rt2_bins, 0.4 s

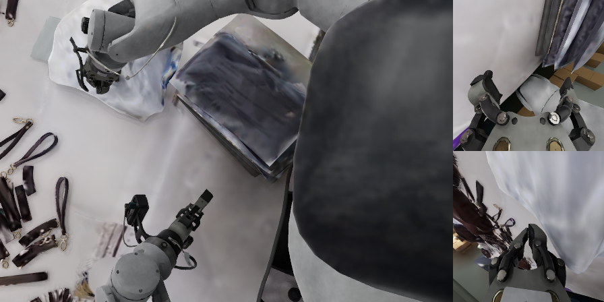R 629 -193 111, 46 16 -87, -82 -29 -49, 0. L 290 42 134, -24 -63 -74, -26 -69 67, 120. Camera 217 62 944, 6 -21 -98, -96 -27 0

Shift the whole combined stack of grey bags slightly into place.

0 126 125 121 129 128 128 255 128 128 128 128 128 128 0
